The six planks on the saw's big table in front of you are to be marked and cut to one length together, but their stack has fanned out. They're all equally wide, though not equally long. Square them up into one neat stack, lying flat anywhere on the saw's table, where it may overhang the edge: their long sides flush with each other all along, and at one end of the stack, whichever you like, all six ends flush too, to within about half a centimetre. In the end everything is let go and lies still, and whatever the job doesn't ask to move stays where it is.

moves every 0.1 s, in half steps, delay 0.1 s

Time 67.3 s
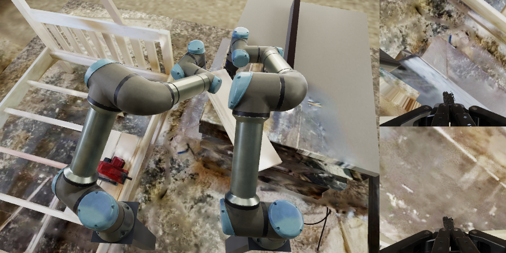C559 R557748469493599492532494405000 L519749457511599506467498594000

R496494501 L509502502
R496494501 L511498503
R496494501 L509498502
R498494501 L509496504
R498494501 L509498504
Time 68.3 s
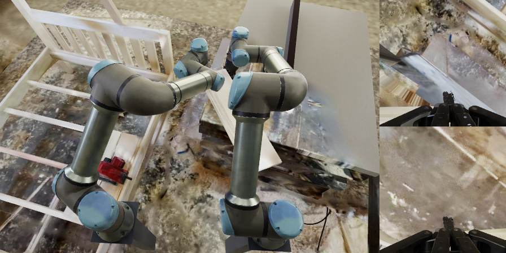C559 R556748469493599492532495405000 L522748458511599505468499595000

L509500502
L511500501
L508502500498500499500
L509502502
L509502502496500501500
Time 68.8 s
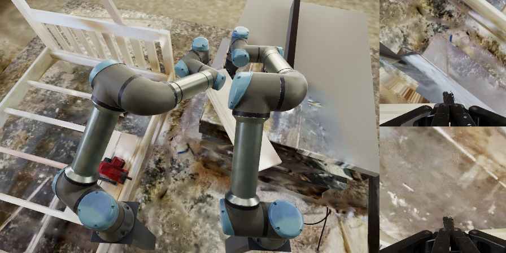C559 R557748469493599492532495405000 L523748459510599503467500595000

L509500502
L509500502
L509500502
L511500501
R496498501 L511500501498500501500
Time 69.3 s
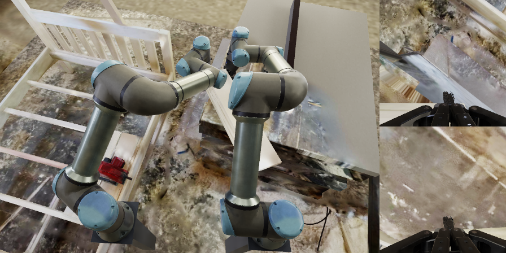C559 R557747469493599492532495405000 L524748459509600502467501594000

R496498501 L513500501
R496498499 L510500499
R496500499 L508500498
R496500499 L508502498
R496500499 L508502498
R496500499 L508502498
R496500499 L508500498
R496500499 L508500498
R496500499 L508500498
R496500499 L508502498
R496500499 L508502498
R496500499 L508502498
R496500499 L508500498
R496500499 L508500498
R496500499 L508502498
R502500501 L500502494
R511500503 L493502490
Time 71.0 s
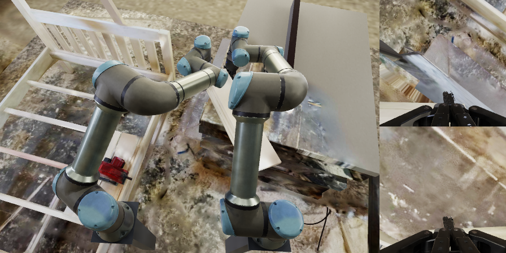C559 R557747469493599492532495405000 L524748459508600502467501594000

R519500494 L491500477
R525502485 L492496473
R523502479 L496496470
R521498477 L502498470
R518498474 L506500469
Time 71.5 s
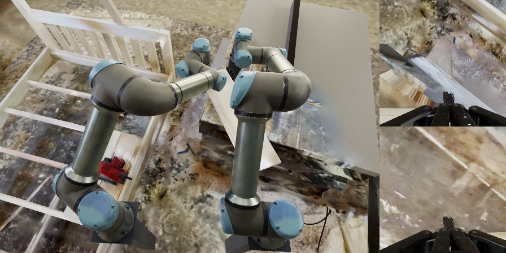C559 R561748466493599492532495405000 L523748454509600502467501594000

R514498469 L510500468
R515498471 L510500468498500501500
R515498471 L510498468
R515500471502500501500 L511500468
R514500469 L511498468498500499500
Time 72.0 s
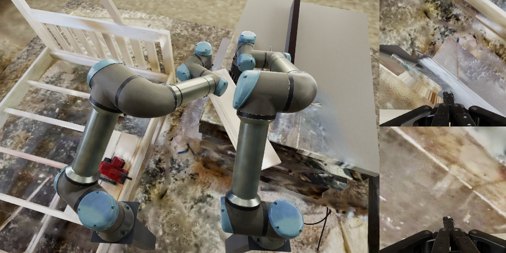C559 R563748459493599492532495405000 L525748447508600501467502594000

R513500471 L510498470
R511498474 L510498470
R513498473 L510500468
R515498471 L511500468
R514500469501500502500 L510500468498500499500
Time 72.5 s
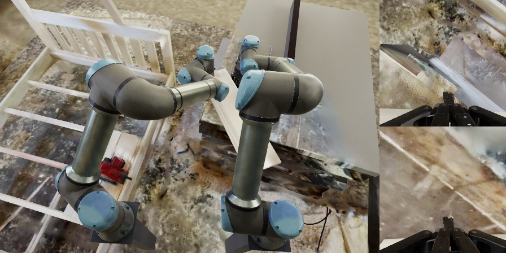C559 R566748452492599493532496405000 L528748440509600500467503594000

R512500469 L510500468
R513498471 L510500468
R513498471 L511500468
R513498473502500501500 L510498470
R513500471 L510498470498500499500
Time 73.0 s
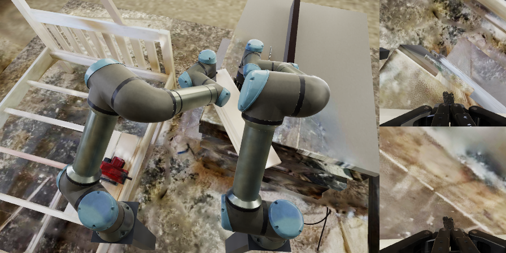C559 R568748445491599493532496405000 L530748433510600499467504594000

R513500471 L510498470
R512500469 L511500468
R513498471 L510500468
R513498471 L510500468
R515498471502500501500 L510500468498500501500
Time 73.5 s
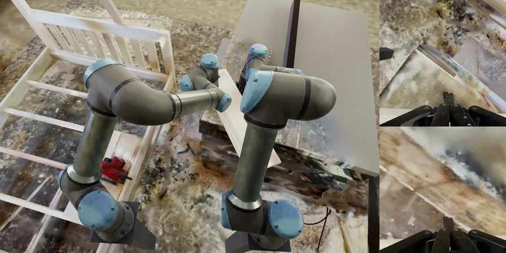C559 R571748439491599494532497405000 L532748426510599498467506594000

R514500469 L510500468
R513500471 L510500470
R511500474 L510498470498500499500
R513498473 L510498470
R513498471502500501500 L510498468
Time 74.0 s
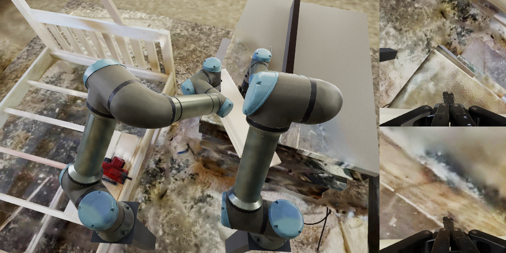C559 R573748432490599495532498405000 L535748419510599496467507594000

R514500469 L511500468
R512500469 L511500468
R512500469 L510500468498500499500
R513498471 L510500468
R513500471 L508500471
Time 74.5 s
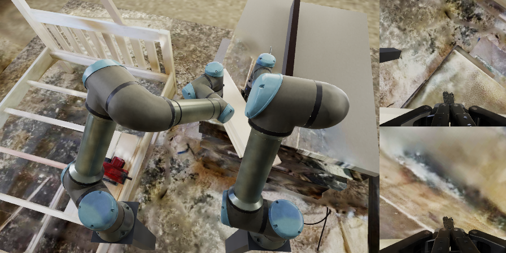C559 R576748425490599495532499405000 L537748412511599495467508594000

R513500473501500502500 L510500468
R513500471 L510500468
R513498471 L511500468498502499500
R512498469 L510500470
R512500469502500501500 L510500468
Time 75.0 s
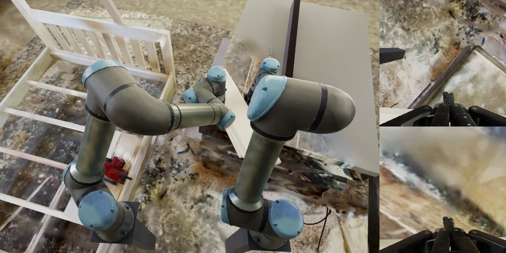C559 R578748418489599495532499405000 L540748405511599494468510594000

R514500469 L509500466
R513500471 L510498468
R513500473 L510498470498500499500
R513500471 L510500470
R513500471 L510500468
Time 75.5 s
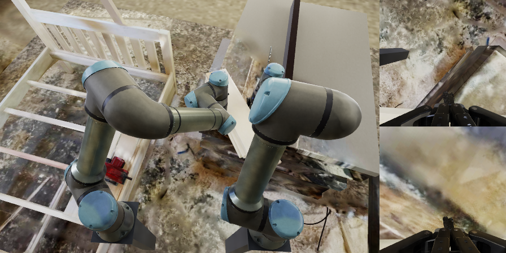C559 R581748411488599496532500405000 L542748398512599493468511594000

R512498469502500501500 L510500468
R515500471 L510500468
R514498469 L510500468498500501500
R513500471 L510500470
R511500472 L510500470
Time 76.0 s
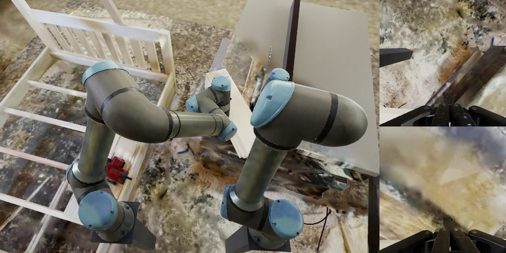C559 R583748404488599497532501405000 L544749391512599492468511594000

R513500471 L510500468498500499500
R512500469502500501500 L510500468
R514500469 L510500468
R513500471 L510500468
R513500471 L510500468
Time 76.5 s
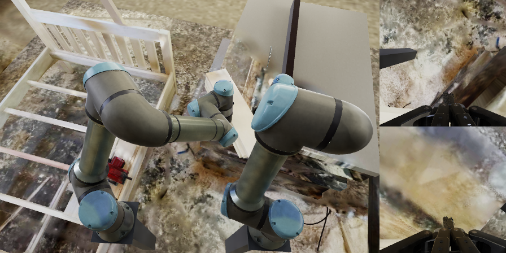C559 R586748397487599498532502405000 L547749384512599491468513594000

R513500471 L510500470498500499500
R513500471 L510500470
R513498471502500501500 L510498468
R512500469 L509500466
R512500469 L510500468
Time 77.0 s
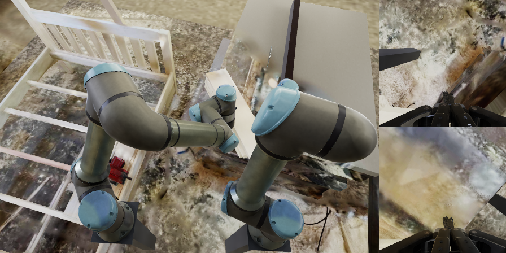C559 R588748390486599499532503405000 L549749377513599490468514594000

R513500471 L510500468498500501500
R513500473 L510498470
R513500473 L508500471
R509500481 L505500480
R508500483 L503500482498500499500
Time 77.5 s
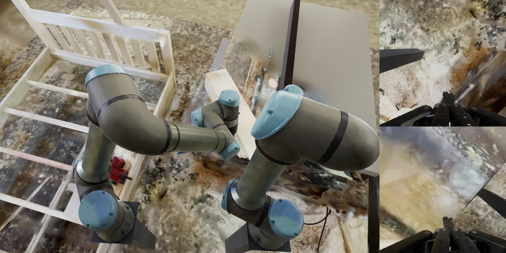C559 R590748384486599499532504405000 L551749371512599489468514594000

R508500483501500502500 L504500484
R509500481 L507500479
R510500483 L505500482
R506500486 L504500484
R507500488 L504500486
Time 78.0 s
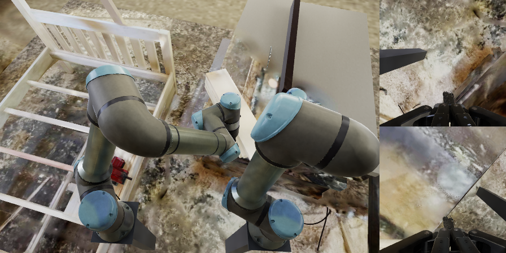C559 R592748381485599499532504405000 L552749367513598488468516594000

R505500488 L504500486
R505500488 L502500487
R505500488 L501500489
R505500490 L502500491
R505500490 L502498491
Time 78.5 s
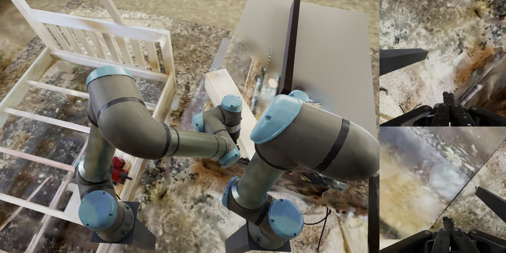C559 R593748378485599499532504405000 L553749365513598488468516594000

R504500493 L502500491
R504500493 L502500493
R505500494 L502500493498500499500
R505500494 L500500494
R505500494 L500500494
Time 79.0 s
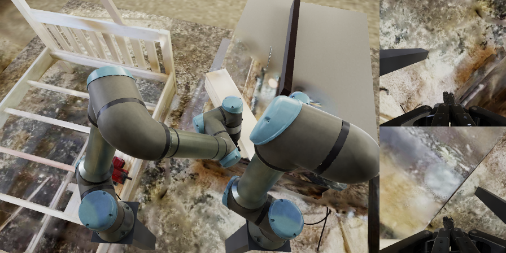C559 R593748377485599499532504405000 L554749363514598487468517593000

R504500493 L499502496
R505500494 L501500496
R504500493 L500500494
R505500494502500499500 L500500494
R505500494 L500500494
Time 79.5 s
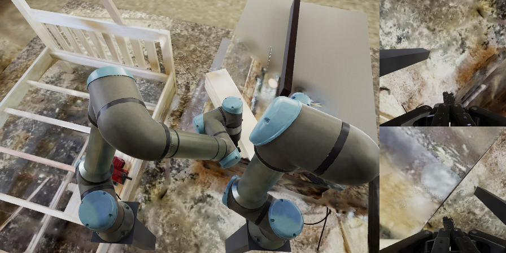C559 R594748375485599500532504405000 L554749362514598487468517593000

R503500495 L502500493
R503500495 L502500493
R503500497 L501500496
hold
hold
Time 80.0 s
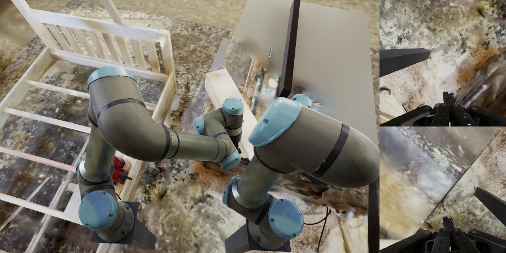C559 R594748375485599500532505405000 L554749361514598487468517593000

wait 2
R496500501 L502498506493500498500
R494502502498500501500 L505498511488500495500
R492502502 L506498513484498494500
R495502504 L507500509491500498500
R495502504 L507498504
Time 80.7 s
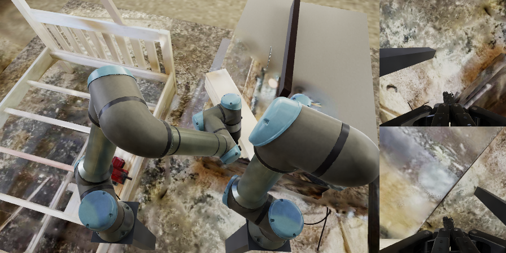C559 R593749375485599500532505405000 L555748363516597480468524592000

R497500503 L509496504
R496500501 L509496502
R498500499 L507498502
R496500499 L507498502
R495500497 L504500501
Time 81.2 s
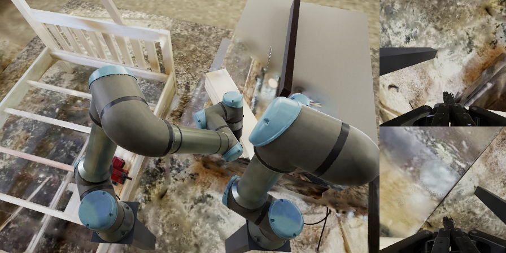C559 R592749375485599499532504405000 L557747363516597480469524592000

R493498498
R493498496
R493498498
R495498497
R496498499
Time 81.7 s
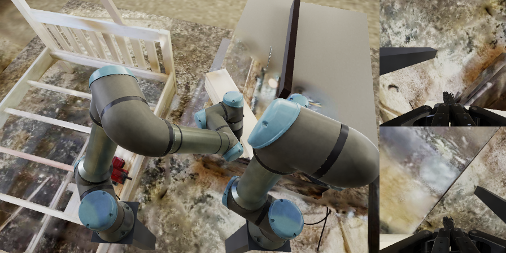C559 R591749375485599500532504405000 L557747363516597480469524592000

R495498497
R493498498498500499500 L500498500
R495498497
R496498499
R498500499499500496500
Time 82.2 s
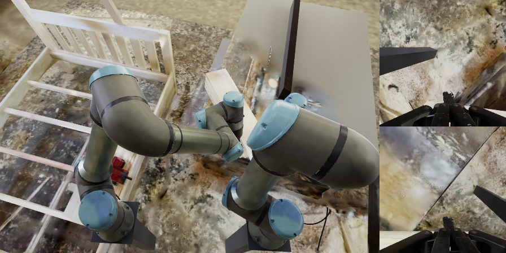C559 R590748375485599499532504405000 L557747363516597480469524592000

R495500497
R495498497
R493498496501500498500
R493498496
R493500496499500496500
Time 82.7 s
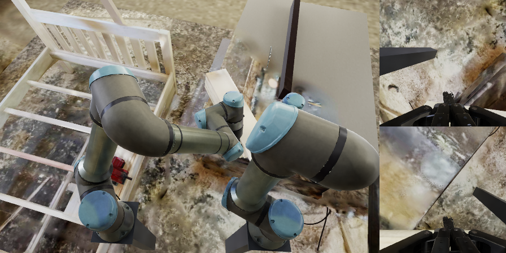C559 R589748374488599500532503405000 L557747363516597480469524592000

R494500495499500496500
R495500497
R497500497
hold
hold
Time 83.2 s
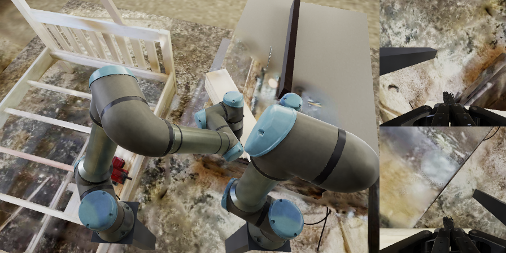C559 R589747374490600499532503405000 L557747363516597480469524592000

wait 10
R507500502 L491496498
R518498505 L482496495
R521486507500500500540 L479486493500500500540
R516476504500500500540 L482478497500498500540
R509468504500500500540 L485470498500498500540
R509468504500500500540 L483472499500500500540
R510468505500500500540 L483472499501500502540
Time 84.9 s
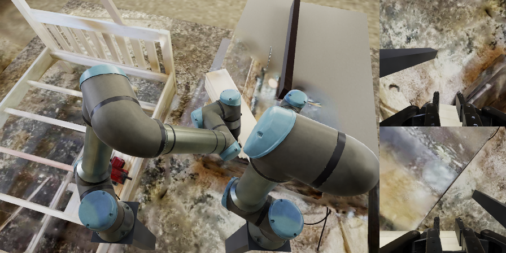C559 R592743375490599499532502405038 L553742362516597480468524592040

R511468503500500500540 L485472498501500502540
R512468505500500500537 L485470498502500501536
R509468504502500499524 L485472498502500499523
R509468504502500499512 L485472498500500500510
R509468504 L485472498
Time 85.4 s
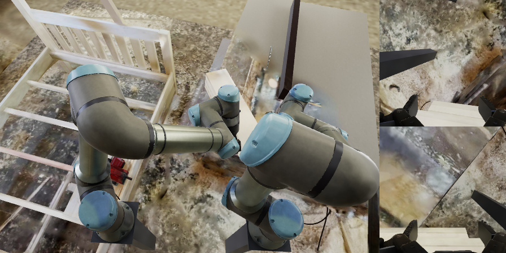C559 R595736376490599500532503405087 L550735362516597481468523592087

R510468505 L485470500
R510468505 L485470500502500501500
R509468504 L485470500
R511468503 L485470498
R509468504 L485472498
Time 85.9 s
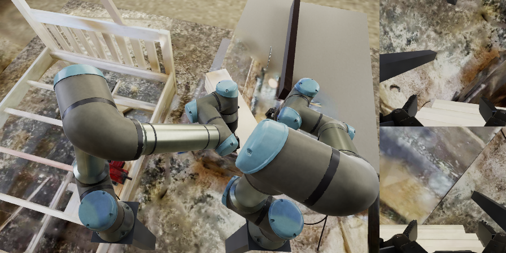C559 R597729377490599500532503405087 L547728362515597482468522592087

R509468504 L487472499
R509468504 L485472500
R511470503 L487470499
R511468503 L485470498
R509468504 L487470499502500501500
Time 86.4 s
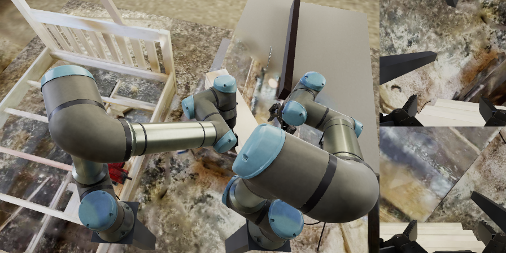C559 R599722377490599500532503405087 L545722361515597482468522592087

R509468504 L485470500
R509468504 L485470500
R511468503 L487470498
R507480502 L492482500
R504492501 L496494501
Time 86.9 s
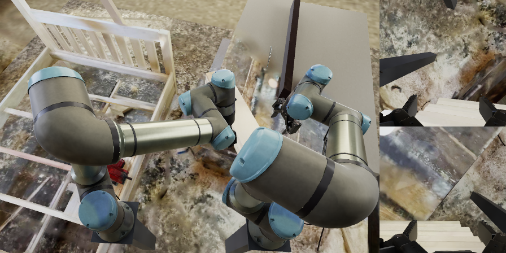C559 R601716378490599500532503405087 L542715361515597483468521592087

hold
hold
hold
hold
hold
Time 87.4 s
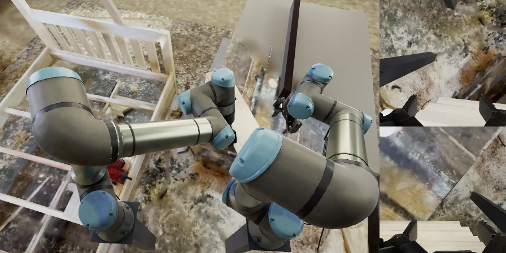C559 R601716378490599500532503405087 L542715361515597483468521592087

hold
hold
hold
hold
hold
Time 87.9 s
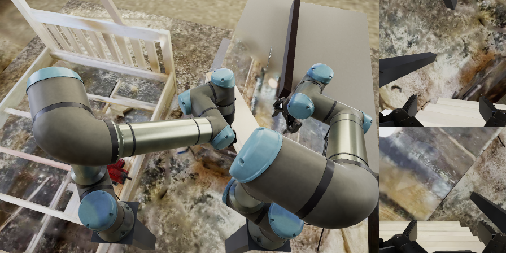C559 R601715378490599500532503405087 L542715361515597483468521592087

hold
hold
hold
hold
hold
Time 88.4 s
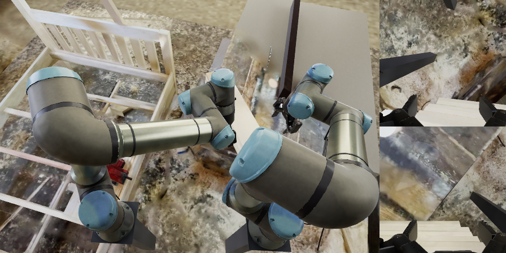C559 R601715378490599500532503405087 L542715361515597483468521592087

done
